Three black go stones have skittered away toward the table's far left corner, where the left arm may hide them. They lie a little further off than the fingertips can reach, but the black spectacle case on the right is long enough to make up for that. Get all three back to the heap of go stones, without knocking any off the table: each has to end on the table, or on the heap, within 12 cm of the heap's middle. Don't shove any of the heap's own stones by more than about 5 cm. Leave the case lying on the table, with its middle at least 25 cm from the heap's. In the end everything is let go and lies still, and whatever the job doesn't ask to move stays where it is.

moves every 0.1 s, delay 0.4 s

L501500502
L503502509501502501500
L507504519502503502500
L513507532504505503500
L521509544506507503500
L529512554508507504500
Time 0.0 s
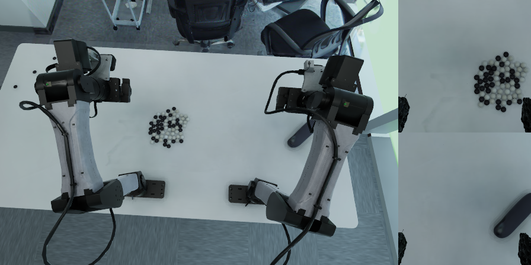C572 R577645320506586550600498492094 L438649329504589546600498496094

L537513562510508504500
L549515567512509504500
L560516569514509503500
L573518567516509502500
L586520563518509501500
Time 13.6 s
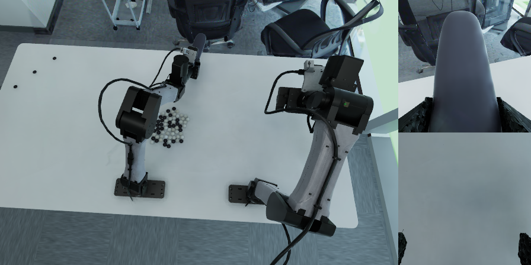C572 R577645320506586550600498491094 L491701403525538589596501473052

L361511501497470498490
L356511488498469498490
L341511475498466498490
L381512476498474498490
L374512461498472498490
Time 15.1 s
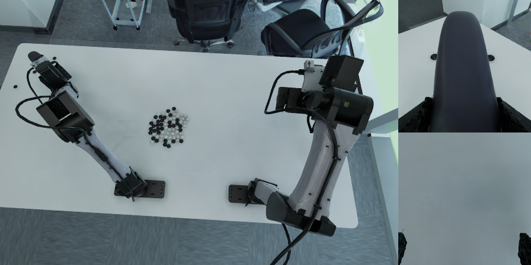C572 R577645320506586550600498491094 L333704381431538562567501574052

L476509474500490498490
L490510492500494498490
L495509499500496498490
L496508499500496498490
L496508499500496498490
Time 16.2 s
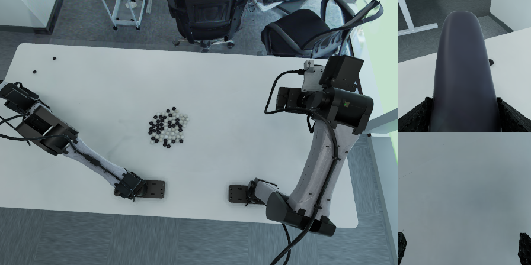C572 R577645320506586550600498491094 L303706352417539540544501590052

hold
L501499502
L501498502
L500498501
hold
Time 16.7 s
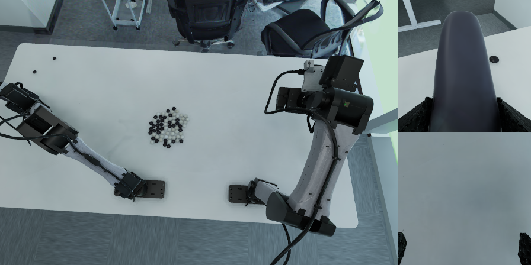C572 R577645320506586550600498491094 L303708351417541538542501591052

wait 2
L488505502500507500509
L476512505500514500500
L470519507499520499500
L471526502497521498500
L481526499496519497500
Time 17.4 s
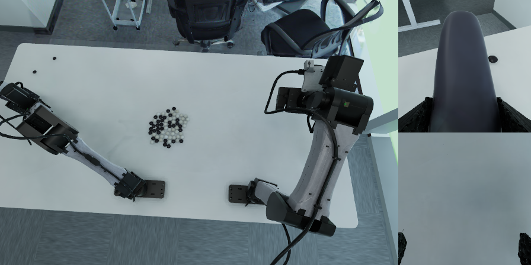C572 R577645320506586550600498491094 L303707352417540539542501591052

L489524503497517497500
L495520508498515497500
L496517509498513498500
L499516507498511498500
L501516504498509498500
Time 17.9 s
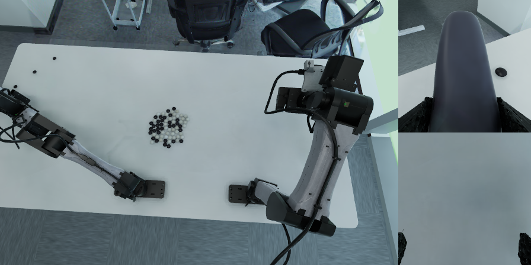C572 R577645320506586550600498491094 L290712353423539551556500583052

L502516503498507498500
L500515501498506498500
L498515499499505499500
L498515498499504499500
L498513497499503499500
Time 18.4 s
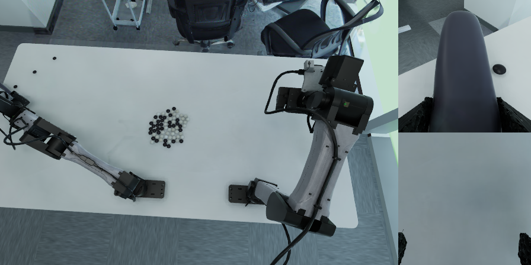C572 R577645320506586550600498491094 L288716356430540559564499577052

L499510497499503499500
L500506497499503499500
L501506496499503499500
L501506496499503499500
L501506496499503499500
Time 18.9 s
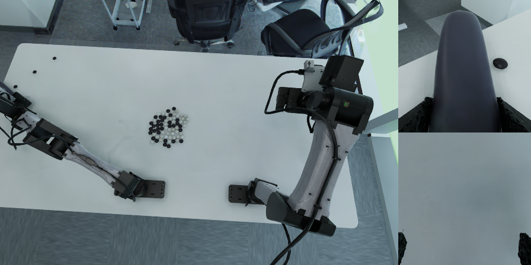C572 R577645320506586550600498491094 L287720357431541560565499576052

L501506496
L501506497
L501506499
L502506500
L502505501
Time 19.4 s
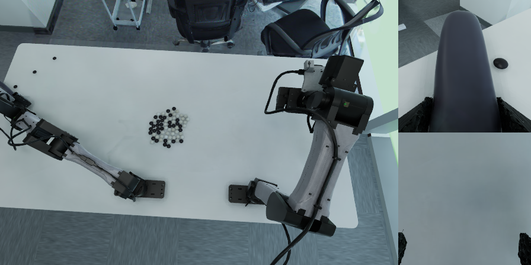C572 R577645320506586550600498491094 L287720357432541561566499575052

L502506501
L502506501
L502506500
L502506500
L502506500
L502505500
L502505500
L505505504499502499500
L508505508499503499500
L513505515499505499500
L517505519499506499500
L524505528499509498500
L532505538499512498500
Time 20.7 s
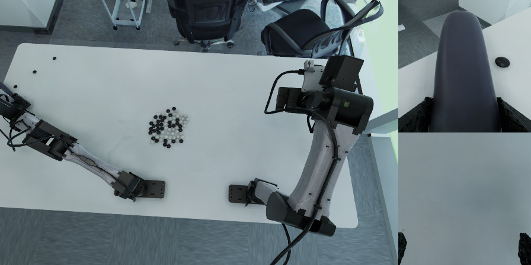C572 R577645320506586550600498491094 L286720356432541561567500574052

L539505545499515497500
L541505547499516496500
L542506544498515496500
L540505541497514496500
L539506538497514496500
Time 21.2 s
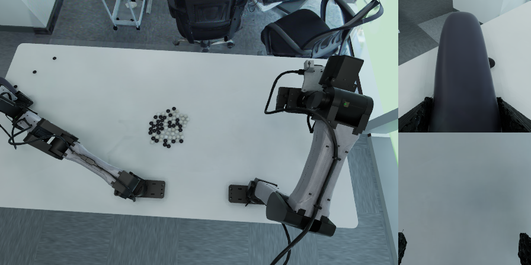C572 R577645320506586550600498491094 L289720360434540564570501572052

L540506537497514496500
L541506537497514495500
L542506538496514495500
L544506538496515495500
L545506537496515495500
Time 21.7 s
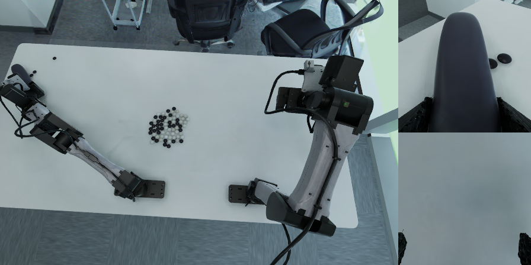C572 R577645320506586550600498491094 L302720376446539575581501558052

L544506535497515496500
L543505532497515497500
L543505530497515497500
L545506529497516497500
L547506527496517497500
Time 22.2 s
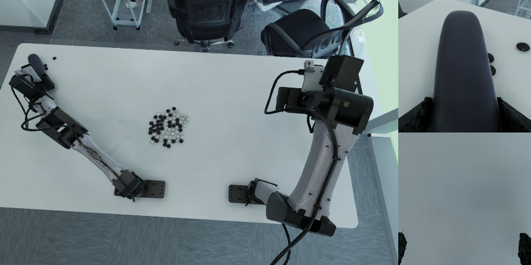C572 R577645320506586550600498491094 L315720388459541582589501545052

L550506526496518497500
L552506524496519496500
L554506522496520496500
L556506520495521496500
L558506518495521496500
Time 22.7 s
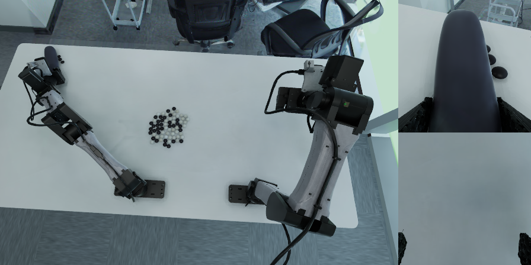C572 R577645320506586550600498491094 L328720398473541587596501529052

L560506515494522496500
L562506513494522495500
L563506510493523495500
L564505507493523495500
L565505503492523495500
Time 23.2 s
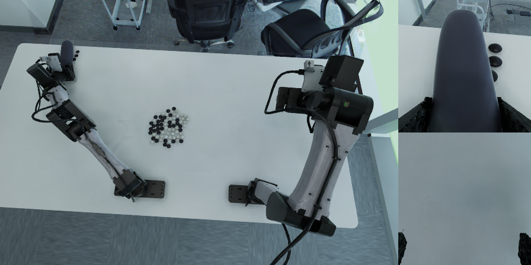C572 R577645320506586550600498491094 L342720406491541591600503508052

L566505500492523495500
L567505496491523495500
L566505493491524494500
L565505489491524494500
L565505486491524494500
